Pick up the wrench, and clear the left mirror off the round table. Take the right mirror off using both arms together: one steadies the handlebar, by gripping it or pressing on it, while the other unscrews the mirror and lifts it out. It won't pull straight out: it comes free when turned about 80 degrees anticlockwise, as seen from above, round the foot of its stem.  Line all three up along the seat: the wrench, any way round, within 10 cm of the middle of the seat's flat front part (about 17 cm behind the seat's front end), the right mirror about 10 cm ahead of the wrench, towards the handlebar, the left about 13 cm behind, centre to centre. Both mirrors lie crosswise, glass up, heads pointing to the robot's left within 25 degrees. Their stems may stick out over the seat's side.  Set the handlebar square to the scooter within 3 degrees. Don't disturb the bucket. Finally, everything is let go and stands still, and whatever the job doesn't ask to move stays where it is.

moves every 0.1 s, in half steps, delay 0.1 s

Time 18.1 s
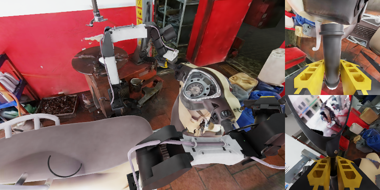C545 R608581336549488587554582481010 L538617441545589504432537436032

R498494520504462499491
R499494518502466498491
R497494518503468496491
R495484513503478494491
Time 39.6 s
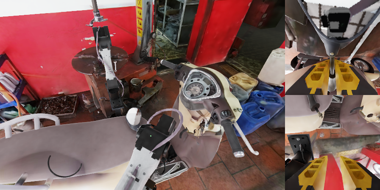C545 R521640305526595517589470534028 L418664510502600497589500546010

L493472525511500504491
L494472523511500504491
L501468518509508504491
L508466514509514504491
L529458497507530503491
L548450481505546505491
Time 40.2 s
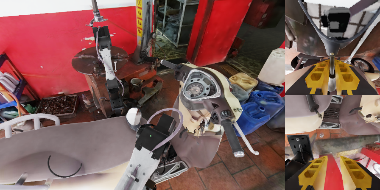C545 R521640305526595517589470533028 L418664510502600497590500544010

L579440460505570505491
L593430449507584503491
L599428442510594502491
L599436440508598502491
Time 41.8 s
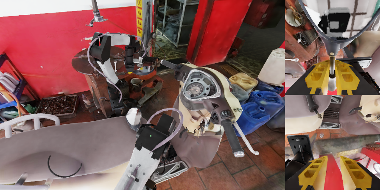C545 R521640305526595517589470533028 L474650463495600495516496401010

L559478405499594484491
L553478404497592481491
L544478400495590483491
L540476400495590483491
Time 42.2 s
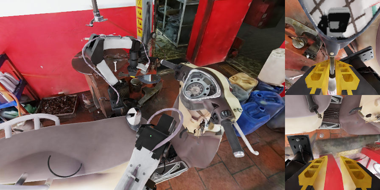C545 R521640305526595517589470533028 L482648448497600497467496406010

L532476396493592482491
L527476393493592482491
L517476391491592484491
L509476392490590486491
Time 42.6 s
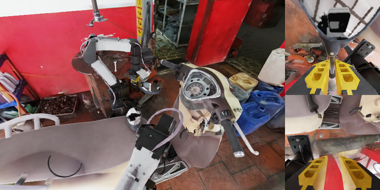C545 R521640305526595517589470533028 L487646434500600498430498429010

L500476394490588488491
L498474394488588488491
L492470395488590488491
L488466392486592487491
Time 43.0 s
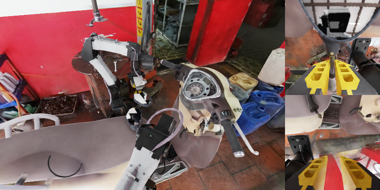C545 R521640305526595517589470533028 L487645417499600497403499476010

L484462391484592487491
L482456391484590489491
L476458392483590491491
L470460392485590493491
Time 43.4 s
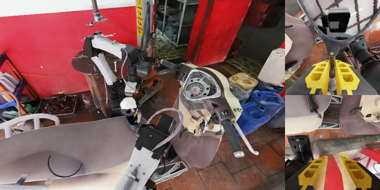C545 R521640305526595517589470533028 L483643401500600495403501525010

L462462391485590493491
L456462390485592495491
L450466391487592495491
L450468391486592497491
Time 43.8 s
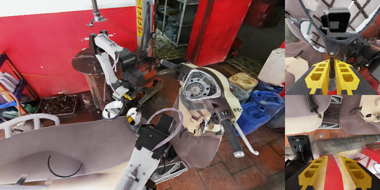C545 R521640305526595517589470533028 L476642386497600496426500567010

L446474390486592497491
L444476389488592498491
L438486386490594498491
L437492382492594498491
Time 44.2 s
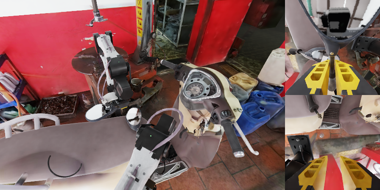C545 R521640305526595517589470533028 L467642370496600499466499594010

L439508382494594499491
L441518385496592499491
L452534401498582500491
L462544413498572500491
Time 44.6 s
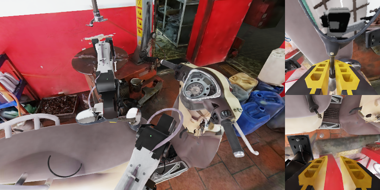C545 R521640305526595517589470533028 L458650353497600505511495599010

L475548440496550501491
L482548458493534503491
L484540479493522503491
L484542499499514504491
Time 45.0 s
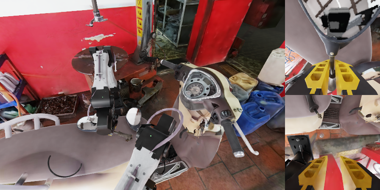C545 R521640305526595517589470533028 L457660345499600504528497596010

L483532503501512504491
L484520499499510504491
L484508497497508504491
L482506501499508506491
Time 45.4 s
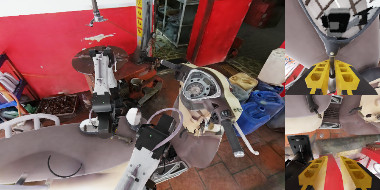C545 R521640305526595517589470533028 L458665345500600504530496595010

L481504503500508508491
L479502504500508508491
L479502504500508508491
L479502504500506508491
L479502504500506508491
L479502504500506508491
L479502504500506508491
L479502504500506508491
L479502504500506508491
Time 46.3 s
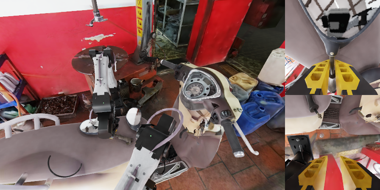C545 R521640305526595517589470533028 L458665345501600503530497595010

L481502504500506508491
L481502504502504509491
L483502505502504509491
L483502503501504506491
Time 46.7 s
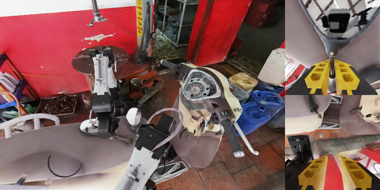C545 R521640305526595517589470533028 L457665345500600503532497595010

L484502501501504506491
L483502503501504506491
L483502503501504506491
L483502503501504506491
L483502503503504507491
L483502505503502507491
L485502501501502506491
L487502502501500506491
L487502502501500506491
L487502502501500506491
L487500502501500506491
L487502502501500506491
L487502502501500506491
L487502502501500506491
L487502502501500506491
L487502502501500506491
L487502502
L487506502501500506514
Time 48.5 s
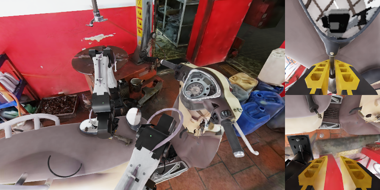C545 R521640305526595517589470533028 L457666345500600503533497595010

L487512502501500506511
L492514500501500504518
L514510492499498496509
L515506474498500489512
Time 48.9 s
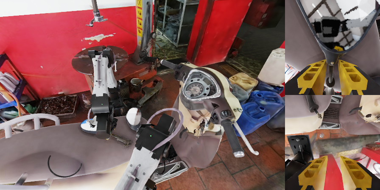C545 R521640305526595517589470533028 L452668347492600505534498594029

L509502461498504487508
L502496445496508487506
L500490435492508486500
L494488436492510486500
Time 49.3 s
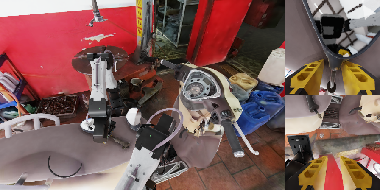C545 R521640305526595517589470533028 L448670343492599507538497592038

L491488439492510488500
L503488454492506488500
L502488460492506488500
L501490462494506489500
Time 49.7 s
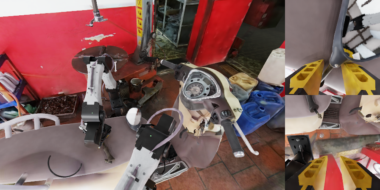C545 R521640305526595517589470533028 L444670338492599506543498590039

L498490459494506487500
L505490464494504489500
L506492469494502489505
L508492469494502489505
